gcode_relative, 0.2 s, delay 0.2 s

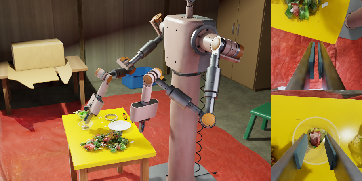R 619 -83 54, 50 -1 -87, 0 -100 1, 29. L 417 314 149, 5 -20 -98, -97 -23 0, 4. Camera 938 1682 893, -32 -88 -34, -94 34 0

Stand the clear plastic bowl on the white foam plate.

T1 G91 G1 X-6.6 Y-7.1 Z3.4 A7.0 B4.2 C-9.1 S27.6
T2 G91 G1 X0.0 Y0.0 Z0.0 A0.0 B0.0 C0.0 S3.5
